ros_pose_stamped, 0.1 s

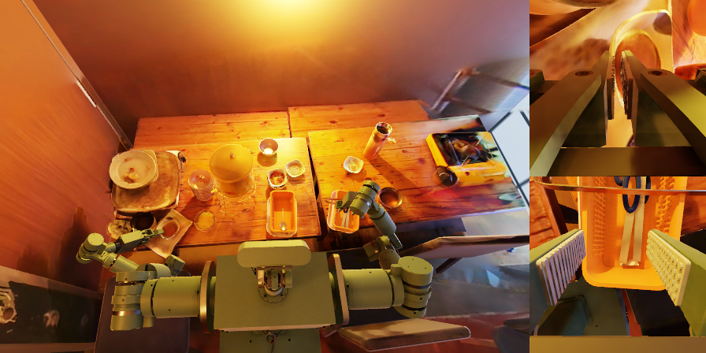R 380 -363 137, 15 -1 -99, -24 -97 -3, 53. L 346 511 43, 48 -51 -71, 32 -66 68, 5. Camera -119 22 1366, 49 -1 -87, -4 -100 -1
right_pose: {position: {x: 0.3801, y: -0.3631, z: 0.1370}, orientation: {x: -0.990, y: 0.120, z: -0.076, w: 0.005}}
right_gripper: {position: 0.0532}
left_pose: {position: {x: 0.3461, y: 0.5114, z: 0.0425}, orientation: {x: 0.892, y: 0.246, z: 0.178, w: 0.335}}
left_gripper: {position: 0.0053}

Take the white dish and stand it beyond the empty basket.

right_pose: {position: {x: 0.3746, y: -0.3376, z: 0.1508}, orientation: {x: -0.990, y: 0.107, z: -0.068, w: 0.055}}
left_pose: {position: {x: 0.3336, y: 0.5095, z: 0.0656}, orientation: {x: 0.898, y: 0.225, z: 0.170, w: 0.338}}
left_gripper: {position: 0.0000}
